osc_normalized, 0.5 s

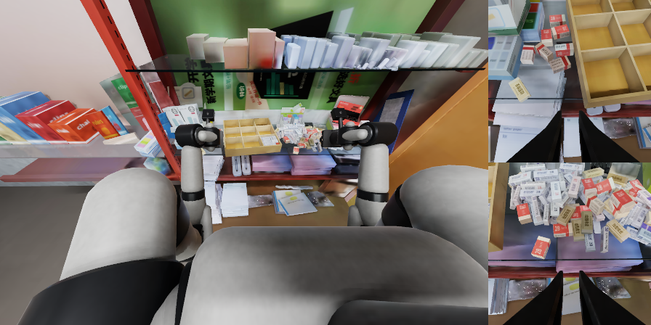R 548 -287 146, 76 0 -65, 0 -100 1, 15. L 549 191 144, 77 0 -64, 0 -100 0, 15. Base. Camera 63 60 512, 69 0 -72, 0 -100 0

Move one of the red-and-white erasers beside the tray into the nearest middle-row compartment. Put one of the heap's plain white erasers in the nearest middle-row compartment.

[0.000, 0.000, 0.000, 0.000, 0.000, 0.000, 0.65, 0.000, 0.000, 0.000, 0.000, 0.000, 0.000, 0.64, 0.126, 0.012, -0.002]
